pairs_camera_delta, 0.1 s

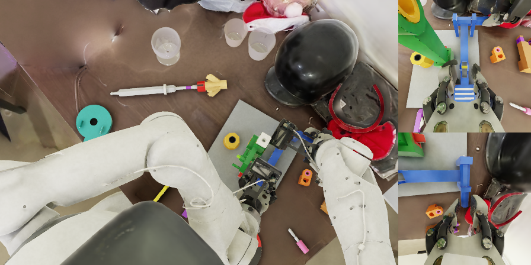R 283 24 1212, -9 -19 98, 48 -87 -12, 24. L 171 104 1209, 42 -58 70, 86 50 -9, 31. Camera 1264, 0 -17 -98

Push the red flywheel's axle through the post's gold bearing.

R: position x=+4 y=+5 z=-11 rotation rx=-0.1 ry=+0.0 rz=-0.2 grip=+1 | L: position x=-1 y=-2 z=-12 rotation rx=-0.1 ry=-0.1 rz=+0.0 grip=+1
